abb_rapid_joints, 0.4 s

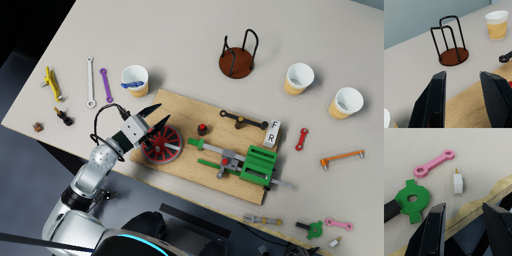R joints 14 -75 54 -13 63 -53 -58, 188 -334 30, 78 -51 -36, -55 -84 0, 29. L joints 1 28 4 -36 -12 23 -18, 314 147 159, 92 -38 -9, -39 -88 -25, 28. Camera 61 -52 944, 30 14 -94, 43 -90 0
T_ROB_R: MoveAbsJ [14.4,-75.1,53.6,-13.0,63.2,-52.6,-58.0], vmax, fine, tool0;
T_ROB_R: g_MoveTo 29.1;
T_ROB_L: MoveAbsJ [0.5,27.9,4.5,-35.5,-12.3,23.4,-18.3], vmax, fine, tool0;
T_ROB_L: g_MoveTo 28.5;

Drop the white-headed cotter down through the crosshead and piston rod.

T_ROB_R: MoveAbsJ [12.9,-74.7,53.6,-11.2,65.3,-51.5,-55.6], vmax, fine, tool0;
T_ROB_R: g_MoveTo 21.7;
T_ROB_L: g_MoveTo 30.0;
